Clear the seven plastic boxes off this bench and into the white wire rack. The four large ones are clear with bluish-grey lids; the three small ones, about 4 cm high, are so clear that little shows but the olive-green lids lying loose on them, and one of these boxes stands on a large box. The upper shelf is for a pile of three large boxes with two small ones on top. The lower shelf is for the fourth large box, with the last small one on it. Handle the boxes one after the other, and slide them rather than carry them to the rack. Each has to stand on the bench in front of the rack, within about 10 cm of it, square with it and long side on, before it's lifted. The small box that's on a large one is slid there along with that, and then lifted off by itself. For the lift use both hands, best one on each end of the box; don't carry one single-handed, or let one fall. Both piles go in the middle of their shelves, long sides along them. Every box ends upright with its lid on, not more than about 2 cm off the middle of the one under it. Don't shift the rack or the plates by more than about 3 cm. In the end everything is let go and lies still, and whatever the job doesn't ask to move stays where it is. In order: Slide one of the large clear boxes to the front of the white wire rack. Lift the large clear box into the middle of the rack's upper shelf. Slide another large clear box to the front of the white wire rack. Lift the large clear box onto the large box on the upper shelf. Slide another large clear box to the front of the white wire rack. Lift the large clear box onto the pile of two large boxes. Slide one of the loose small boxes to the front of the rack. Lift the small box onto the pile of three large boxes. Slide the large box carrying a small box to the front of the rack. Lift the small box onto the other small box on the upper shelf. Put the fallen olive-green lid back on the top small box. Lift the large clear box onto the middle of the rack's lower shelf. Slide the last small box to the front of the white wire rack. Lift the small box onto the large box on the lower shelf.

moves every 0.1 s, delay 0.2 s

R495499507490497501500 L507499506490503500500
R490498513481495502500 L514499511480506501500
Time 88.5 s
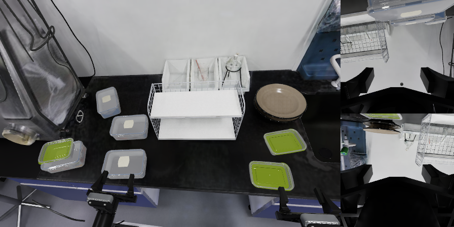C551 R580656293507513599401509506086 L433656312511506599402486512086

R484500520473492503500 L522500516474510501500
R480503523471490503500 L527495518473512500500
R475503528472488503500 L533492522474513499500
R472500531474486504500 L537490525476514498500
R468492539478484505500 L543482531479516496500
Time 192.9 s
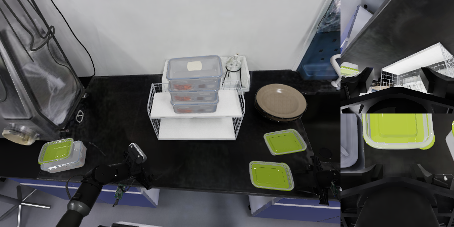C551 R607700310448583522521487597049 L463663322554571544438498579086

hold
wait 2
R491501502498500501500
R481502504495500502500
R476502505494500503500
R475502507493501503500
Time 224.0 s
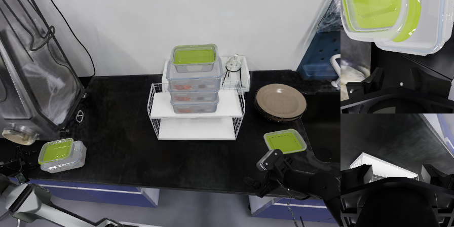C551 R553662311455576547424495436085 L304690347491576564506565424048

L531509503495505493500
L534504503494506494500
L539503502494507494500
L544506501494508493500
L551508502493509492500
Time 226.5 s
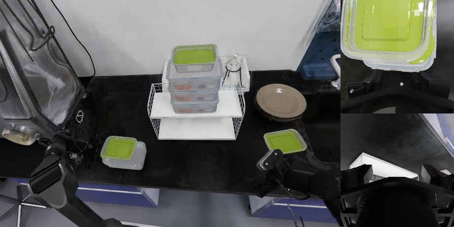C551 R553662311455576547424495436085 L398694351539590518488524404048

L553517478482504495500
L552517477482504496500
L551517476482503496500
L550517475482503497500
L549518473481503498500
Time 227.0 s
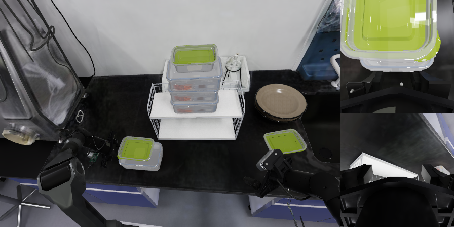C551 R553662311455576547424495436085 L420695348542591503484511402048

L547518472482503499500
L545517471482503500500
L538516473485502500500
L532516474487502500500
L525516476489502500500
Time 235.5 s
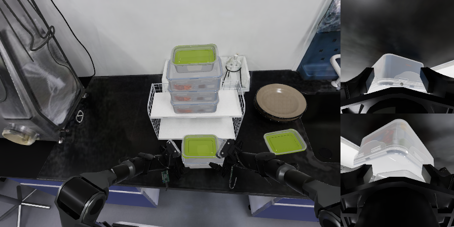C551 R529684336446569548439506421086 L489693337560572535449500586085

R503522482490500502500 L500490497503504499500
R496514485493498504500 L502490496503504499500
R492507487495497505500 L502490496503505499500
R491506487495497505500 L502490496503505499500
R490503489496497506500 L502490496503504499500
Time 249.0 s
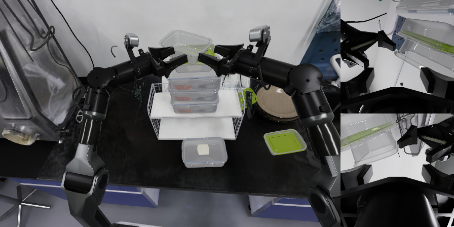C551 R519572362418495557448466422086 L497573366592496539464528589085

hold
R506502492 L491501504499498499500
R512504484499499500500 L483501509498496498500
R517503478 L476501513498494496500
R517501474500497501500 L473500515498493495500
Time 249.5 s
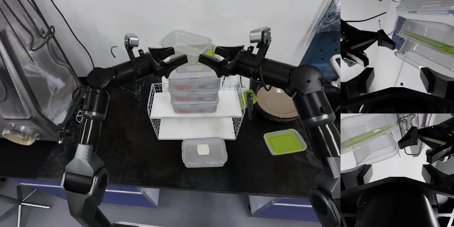C551 R521573361418496558447465423086 L496573366592497540462529588085

R518512476496497500500 L473500515498493495500
R520524480492498500500 L473499514498493495500
R525546487486501500500 L475499516498493495500
R528561493481503501500 L476499518499493496500
R530569496478504502500 L482500522499493496500
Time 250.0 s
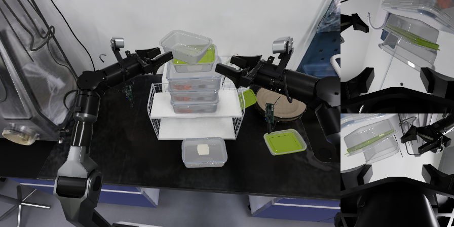C551 R533582353421502561444458429086 L483574373586493551454536581085

R530571496478505502500 L486501525499494496500
R532573497479511494500 L494503529498494496500
R534575499479517484500 L498503532498494496500
R539576502481522476500 L502503528498496497500
R544577503483525471500 L506503522
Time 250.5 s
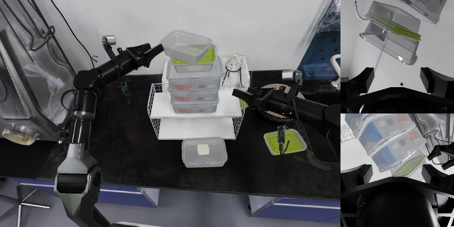C551 R547607352434523571430446452086 L478573382580490559448539576085

R545576504487523469500 L509504515
R544574504490520468500 L510503511501500500500
R542572504494515468500 L512501507
R540569504497511468500 L513500505
R532560502498507474500 L514501503
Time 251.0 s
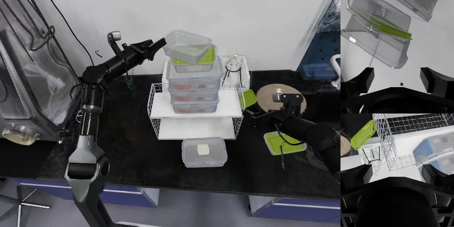C551 R566640351479558579403479489086 L482575390579489561448541575085

R524553502498503479500 L514502502
R516543502496502487500 L513502503
R510535502495501493500 L511502503
R505522504497500496500 L507500502
R502514506499498496500 L503499500
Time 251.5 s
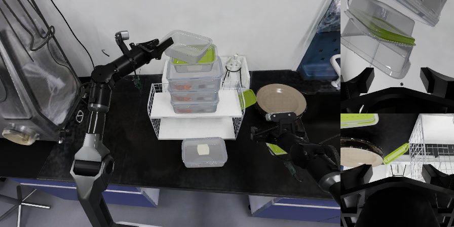C551 R574656349495565576400496498086 L486576391579489561448541575085

R501509507500498495500 L501497499
R501508507500497495500 L501497499
R501508506500497495500 L501497499
R500508506500497495500 L501497499
R500506505500498496500 L501498499
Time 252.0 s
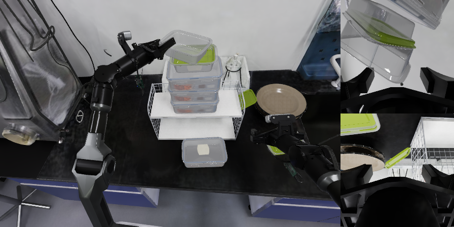C551 R574658349496566575400496497086 L487576391579489561448540575085

R501503503
R501501502
hold
hold
hold
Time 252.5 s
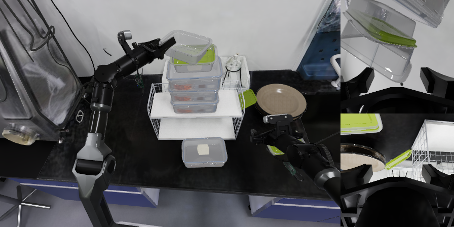C551 R574660350497566575400500496086 L487576391579489561448540575085

hold
L504502500499500500500
L507503499498500499500
L509503497
L509504495
L507501491
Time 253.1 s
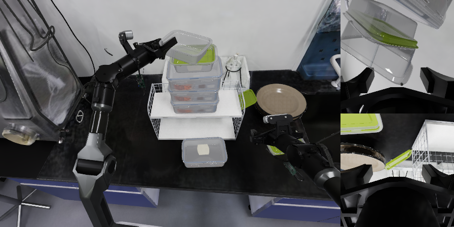C551 R574660350497566575400500496086 L490578391579490561448541575085

L505497487500501501500
L504495484501503501500
L502495483500504501500
L503498483500505501500
L504499483499505501500
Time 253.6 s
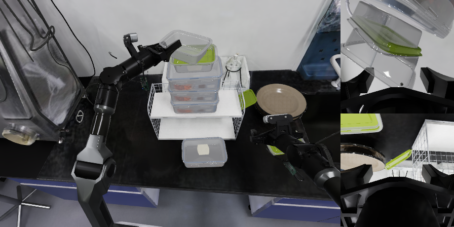C551 R574660350497566575400500496086 L491578389579491561448541574085

L504499483499505501500
L504499482499506501500
L505500482499506501500
L506500482499506502500
L506500482499506502500
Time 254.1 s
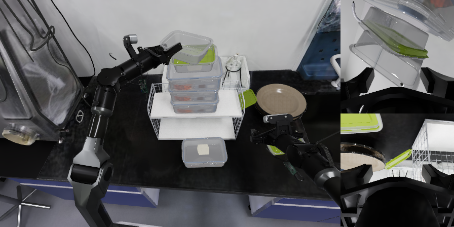C551 R574660350497566575400500496086 L492578384582493557451542576085

L507500482499506501500
L507501482498506501500
L508502483498506502500
L508502484498506502500
L508502484498506501500
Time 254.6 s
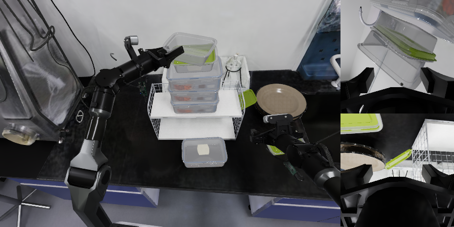C551 R574660350497566575400500496086 L494578379585494553454541578085

L507501486498505501500
L506501488498504501500
L504502491498504501500
L503502493499503500500
L502501494
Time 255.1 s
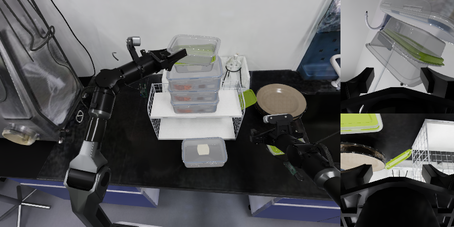C551 R574660350497566575400500496086 L496578376587496550456542580085

L502501495
L501500496
L500500496
L494499495
L488499495
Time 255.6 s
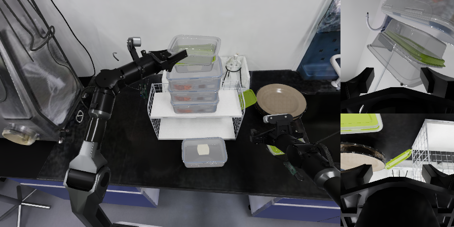C551 R574660350497566575400500496086 L497578375587496549457542580085

L483498495500501501500
L479497496
L485499497
L492500499
L497502500
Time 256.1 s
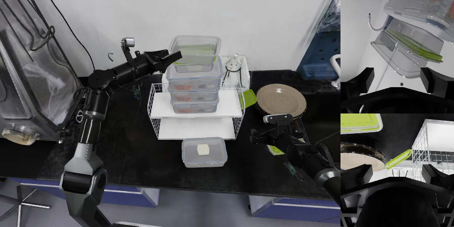C551 R574660350497566575400500496086 L491576373587497548457541581085

L499503501
L499502501
L499502501
L499502501
L499502501
L500502501
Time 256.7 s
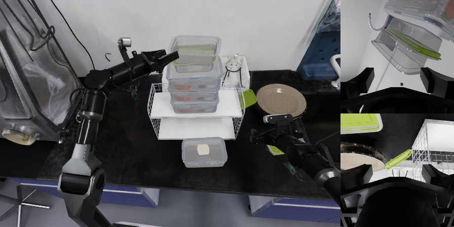C551 R574660350497566575400500496086 L491576373588496548458541581085

L500502501
hold
hold
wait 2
R501500504499512516486 L501504489502497502500
R503499508497524532486 L502507477504495504500
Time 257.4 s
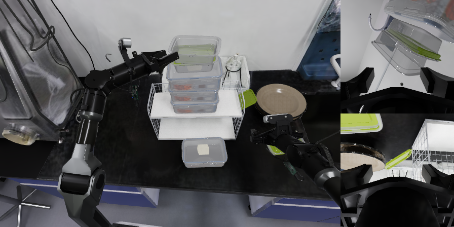C551 R574660351497566575400498497082 L491577373588497548458542580085

R504499511496533544480 L503507468507493505500
R505500511495537548486 L505505464508493505500
R506503515495533545483 L513505469509492506500
R505506520496529541488 L520507475509491507500
R504511531498518531490 L529507487509490507500
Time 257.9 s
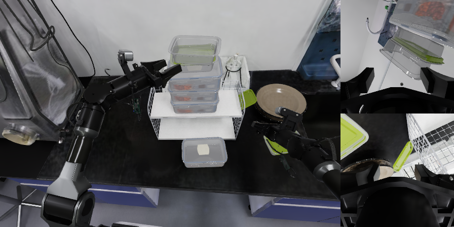C551 R577659356493566575419452535054 L492580360584498554450534580085

R502514540500509522495 L533507496509490508500
R500514547503502516494 L535505503510490507500
R498511549505500514500 L534503505510489506500
R498507550506499514494 L535500507510490504500
R497503551507499514495 L536496508510491503500
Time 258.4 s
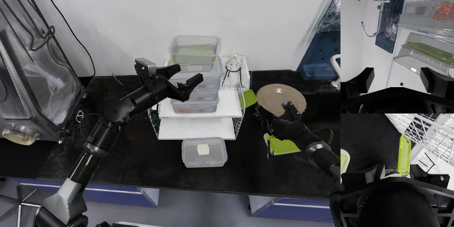C551 R578667373484563576446430546041 L506581354579497562440519578085

R495501540506498511500 L532492506509493501500
R490500529504496508500 L528488505509495499500
R487499520503495506500 L520486505508496499500
R486497517503494505500 L515484505509496499500
R485498516503494504500 L511484507508496498500
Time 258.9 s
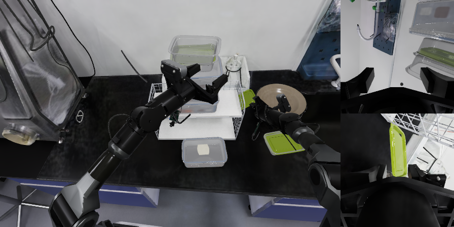C551 R580676391482557580455423545037 L521582354576497565436514576085

R485499516503495503500 L510483508509497498500
R486498514503496503500 L506483512509497498500
R487496512503496503500 L502483514509496499500
R488488507503496503500 L499484514508496499500
R489482503503495503500 L497484514508496499500
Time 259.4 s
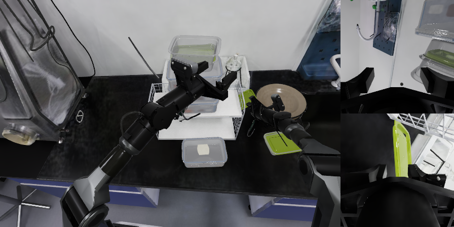C551 R580684397482558580455423546037 L526582356576496565436515576085

R488477500504495503500 L497485513508496499500
R488476499504495503500 L496485513508496499500
R488477498503495503500 L496485512508497499500
R488477498503495503500 L496485512508497500500
R489478498503496503500 L496485511508497500500
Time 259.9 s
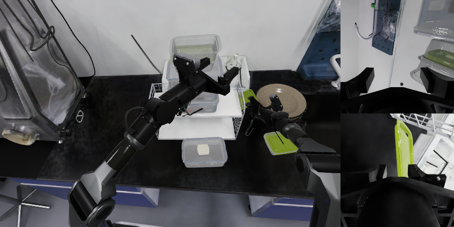C551 R580685399483558580455423546037 L527582360576496565436515575085

R491482498503496502500 L495485510508496500500
R494490499501497501500 L495485507508496499500
R497497499 L494485505508496499500
L494484504508496499500
L494484504508496499500
